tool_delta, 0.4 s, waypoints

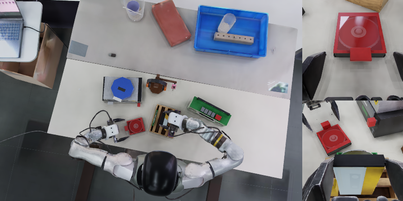R 60 1221 115, -80 56 23, 28 1 96, 59. L -126 1306 75, 84 50 23, 26 0 -96, 80. Camera 1333, 0 99 16, 100 0 0

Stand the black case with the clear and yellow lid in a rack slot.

R490500501500502500490 L500500500500500500501
